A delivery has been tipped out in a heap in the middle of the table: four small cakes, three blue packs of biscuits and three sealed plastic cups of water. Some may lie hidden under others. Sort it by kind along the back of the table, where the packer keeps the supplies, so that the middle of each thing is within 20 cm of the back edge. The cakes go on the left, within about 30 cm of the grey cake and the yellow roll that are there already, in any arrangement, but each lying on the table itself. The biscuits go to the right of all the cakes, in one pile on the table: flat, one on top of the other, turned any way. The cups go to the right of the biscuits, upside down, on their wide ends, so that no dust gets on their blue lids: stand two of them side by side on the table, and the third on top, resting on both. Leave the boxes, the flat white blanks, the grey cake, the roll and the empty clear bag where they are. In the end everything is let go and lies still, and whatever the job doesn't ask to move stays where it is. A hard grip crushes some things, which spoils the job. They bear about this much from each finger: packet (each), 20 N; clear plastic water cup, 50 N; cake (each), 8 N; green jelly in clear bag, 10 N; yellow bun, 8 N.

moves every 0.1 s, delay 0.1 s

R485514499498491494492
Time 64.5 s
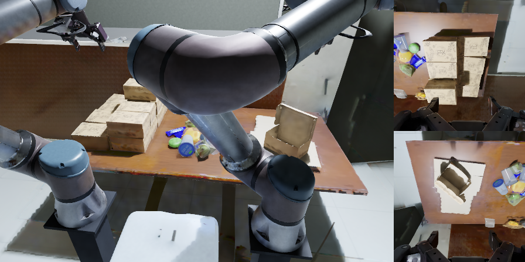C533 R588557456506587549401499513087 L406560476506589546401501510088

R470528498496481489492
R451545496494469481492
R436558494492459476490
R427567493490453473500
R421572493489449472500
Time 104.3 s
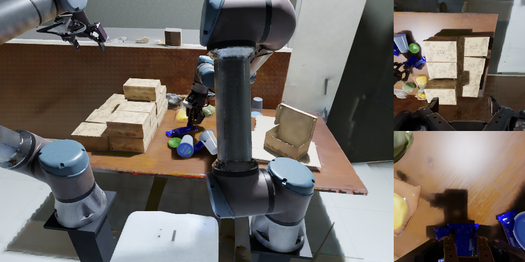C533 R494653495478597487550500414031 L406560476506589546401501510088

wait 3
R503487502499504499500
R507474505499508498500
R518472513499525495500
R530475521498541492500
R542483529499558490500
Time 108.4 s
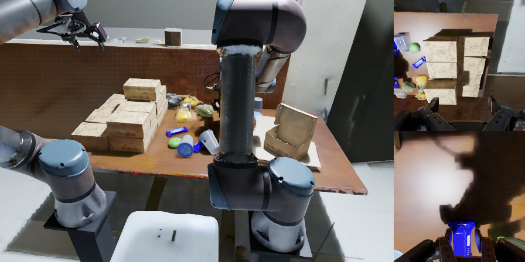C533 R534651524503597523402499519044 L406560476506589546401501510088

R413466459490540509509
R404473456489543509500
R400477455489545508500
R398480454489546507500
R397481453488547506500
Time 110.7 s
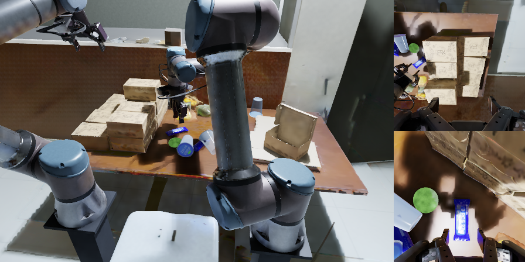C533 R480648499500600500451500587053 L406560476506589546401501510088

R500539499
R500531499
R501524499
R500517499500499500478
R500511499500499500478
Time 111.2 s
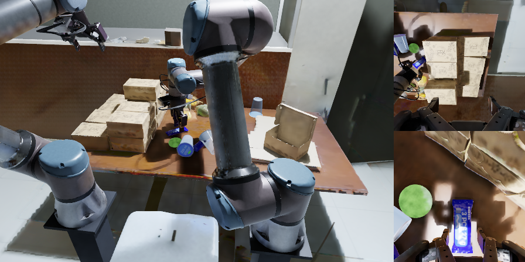C533 R480658499500600500451500587053 L406560476506589546401501510088

R500507499500499500478
R500505499
R500503499500500500489
R500503499
R500498499
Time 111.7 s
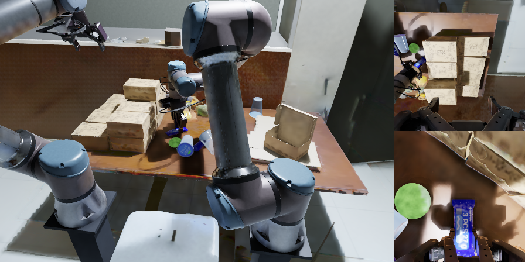C533 R480660499500600500450500587031 L406560476506589546401501510088

R500494499
R501485499
R501476499
R500476501
R500480502
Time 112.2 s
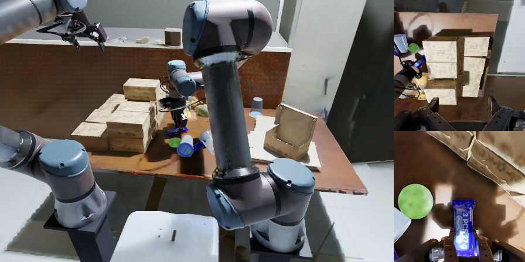C533 R480657498501600499450501587031 L406560476506589546401501510088

R500486502
R500491502
R500493502
R500494502
R500495502
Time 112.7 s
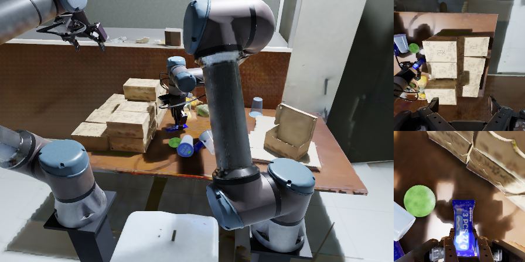C533 R480655498501600500450501587031 L406560476506589546401501510088

R500497502
R500498501
hold
hold
hold
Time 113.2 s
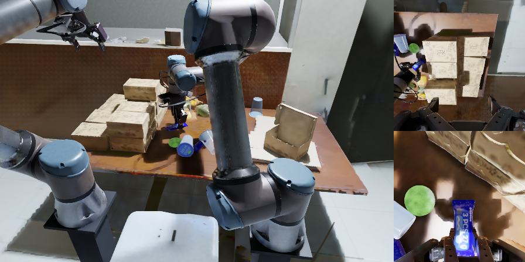C533 R480653499500600500451500587031 L406560476506589546401501510088

hold
R504488502500504500500
R508473504500508500500
R524470513500525500500
R538471521500541500500
R554479530500558500500
R566486537500571500500
R574492541500579500500
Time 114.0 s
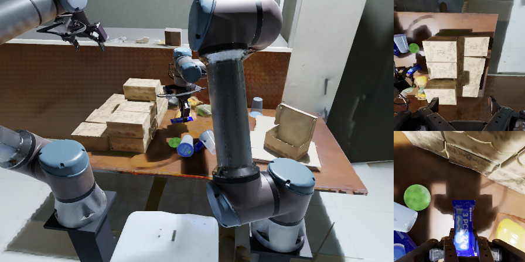C533 R490646504500600500487500599031 L406560476506589546401501510088

R578495543500583500500
R580498544500586500500
R581500544500587500500
R582501544500587500500
R582502544500587500500
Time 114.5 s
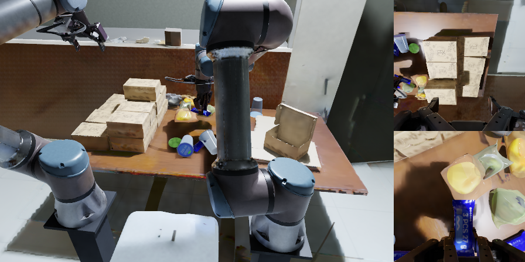C533 R514644518500600500569500573031 L406560476506589546401501510088

R577507541500583500500
R573512539500579500500
R556520530500562500500
R541528521500547500500
R525529513500529500500
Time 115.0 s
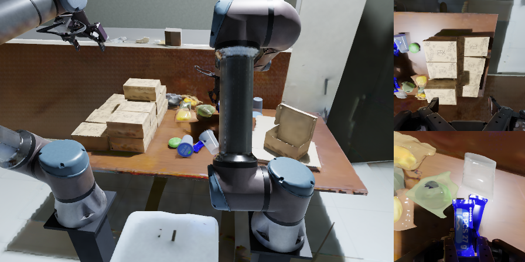C533 R535647530500600500600500502031 L406560476506589546401501510088

R514529507500517500500
R507524503500509500500
R503520501499504500500
R501515499
R501511499
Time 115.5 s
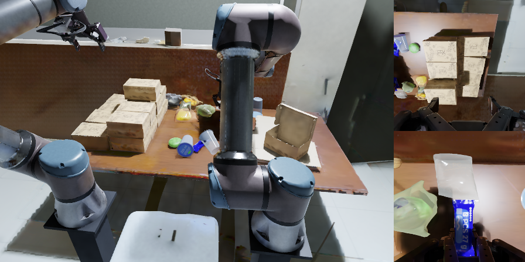C533 R538654532500600500599500487031 L406560476506589546401501510088

R500508499499500500513
R500506499500500500513
R500505499500500500513
R500504499500500500513
R500502499
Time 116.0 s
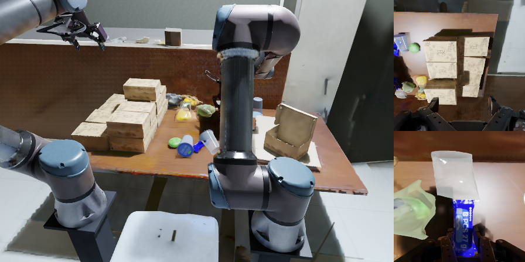C533 R538655532500600500599500487044 L406560476506589546401501510088

hold
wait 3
R499481499
R497463497500499500500
R482455483500485500533
R466452470500472500533
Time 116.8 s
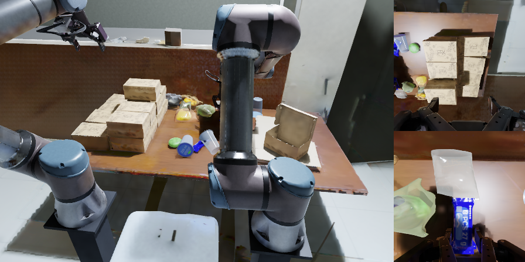C533 R538652530500600499599500488044 L406560476506589546401501510088

R448463453500458500533
R436473440500449500533
R429481432500443501522
R425486428500440501507
R423489426500439501500
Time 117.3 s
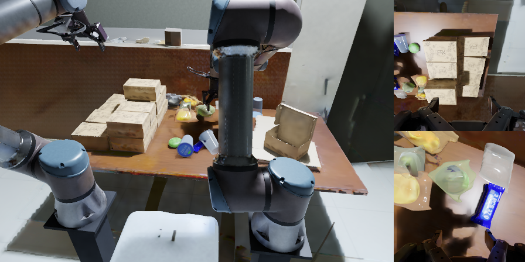C533 R521642515500600499594500535077 L406560476506589546401501510088

R422490425501438501500
R421491425501438500500
R421491425501438500500
R421492425501438500500
R422493425500438500500
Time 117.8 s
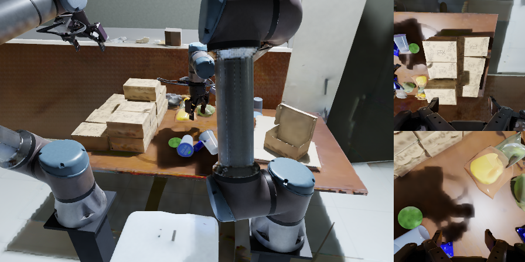C533 R497640492500600499553500585077 L406560476506589546401501510088

R431500433500444500500
R439508441500451500500
R457509458500466500500
R473507473500478500500
R485504485500488501500
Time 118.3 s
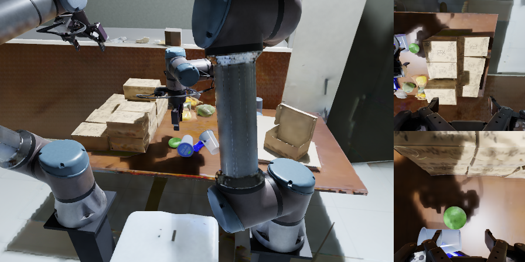C533 R480641474501600499505501600077 L406560476506589546401501510088

R492501493500494501500
R496499497
R497499498
R498498499
hold
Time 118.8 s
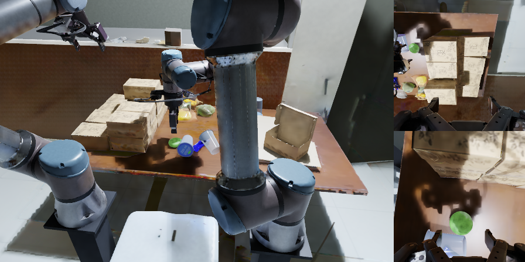C533 R478642472500600499500501600077 L406560476506589546401501510088

hold
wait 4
R501516499
R501531497500501499500
R500542497
R500549497
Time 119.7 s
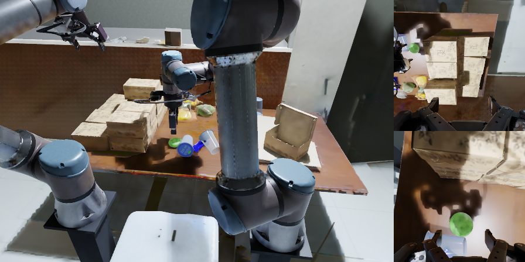C533 R478645472500600500501500600077 L406560476506589546401501510088

R500545497
R500540498
R500532498
R500526499
R501518499500500500479
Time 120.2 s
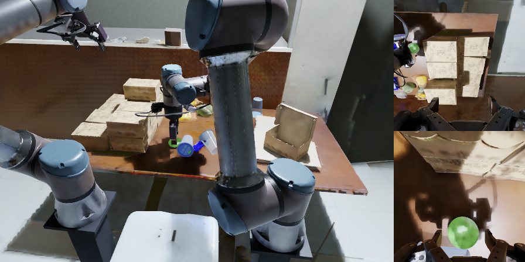C533 R478657472500600500501500600077 L406560476506589546401501510088

R501512499500500500479
R501508499500500500479
R501506499
R500505500500500500490
R500504500
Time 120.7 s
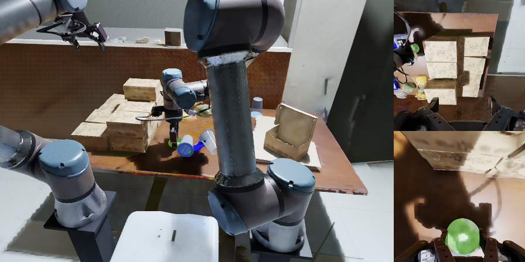C533 R478660472500600500501500600056 L406560476506589546401501510088

R500499500
R500494500
R500484500
R500476500
R500477501
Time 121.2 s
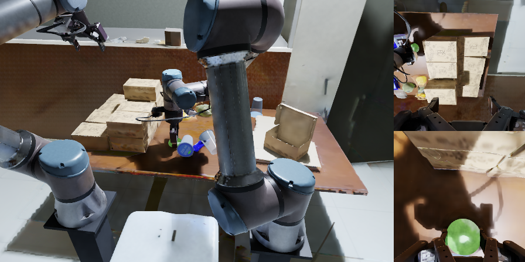C533 R478659471500600499501501600056 L406560476506589546401501510088

R500482501
R500488501
R500492501
R500495501
R500496501
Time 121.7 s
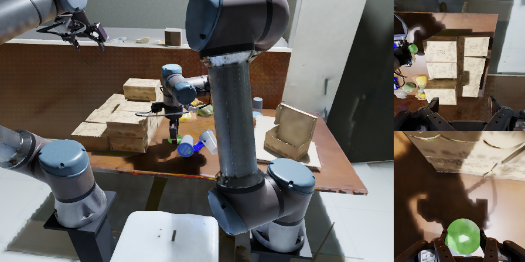C533 R478655471500600499501501600056 L406560476506589546401501510088

R500498501
hold
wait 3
R503487506500497500500
R507472512500494500500
R520471535500482500500
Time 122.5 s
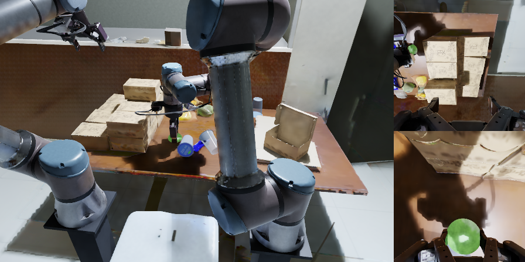C533 R478652472500600500500500600056 L406560476506589546401501510088

R532475555500471500500
R543485573500462500500
R549494584500456500500
R553500589500453500500
R555504592500452500500
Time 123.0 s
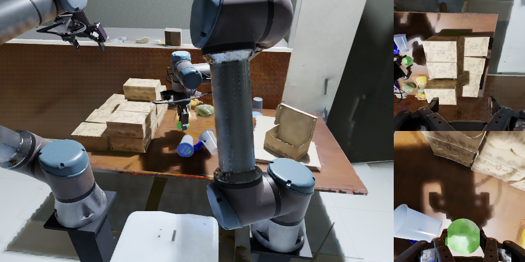C533 R489646492500600500466500594056 L406560476506589546401501510088

R555506593499451500500
R556508593499451500500
R550514584499454500500
R545520575500458500500
R533527554500469500500
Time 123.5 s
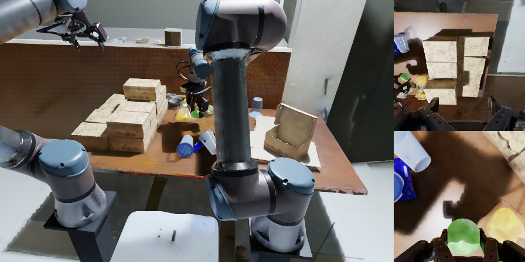C533 R504648519500600500425500566056 L406560476506589546401501510088

R522532536500479500500
R513531520500488500500
R507528510500493500500
R503522505500497500500
R502518502
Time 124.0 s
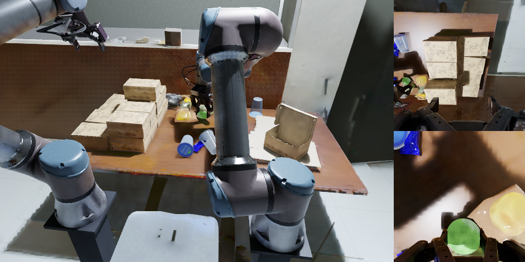C533 R510656528500600500414500551056 L406560476506589546401501510088

R501513500
R501510499
R500507499499500500512
R500506499499500500512
R500504499499500500512
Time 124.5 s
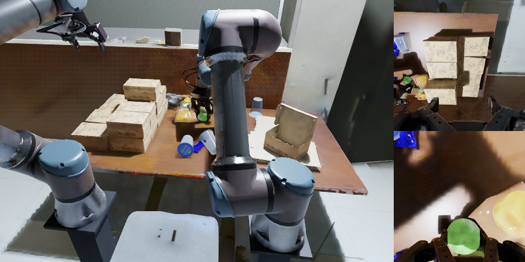C533 R510659529500600500414500551056 L406560476506589546401501510088

R500502499499500500512
hold
hold
hold
hold
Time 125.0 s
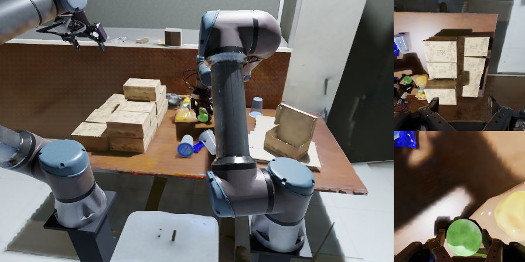C533 R510660528500600499414500551068 L406560476506589546401501510088

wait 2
R499482498
R498465497
R491457482492496498508
R484455468484492497508
R474463445473487496508
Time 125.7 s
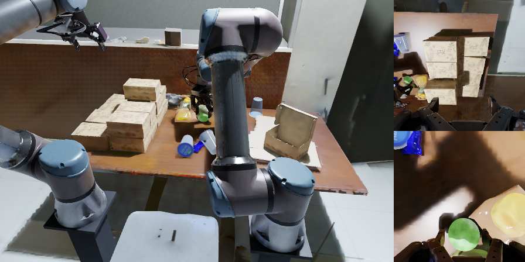C533 R509653526501600496413503550068 L406560476506589546401501510088

R466470428464483496508
R460476415458481497500
R457482407454480499500
R457485405452480501500
R457487405452481502500
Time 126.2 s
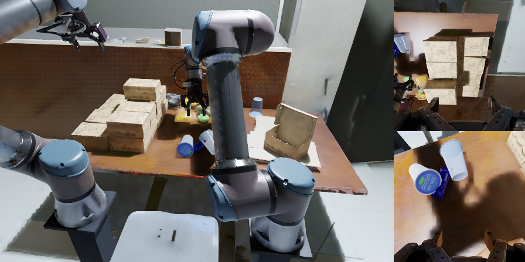C533 R498645503508590457406522528076 L406560476506589546401501510088

R464493414458485503500
R471499423465488503500
R481502446476492502500
R488503465485495501500
R494502481492497501500
